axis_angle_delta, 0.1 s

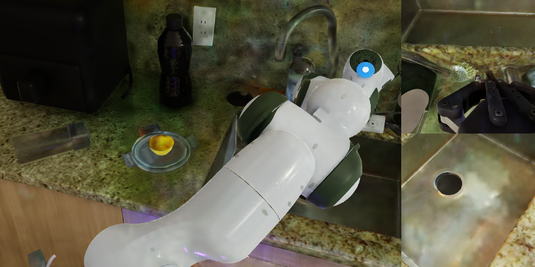R 549 -723 216, 48 -38 -79, 61 80 -2, 0. Camera -399 77 1032, 74 -27 -61, -34 -94 0

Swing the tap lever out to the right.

position: -1.0 -1.6 0.0; rotation: 0.40 -0.91 0.08 1.0; gripper: 0.0
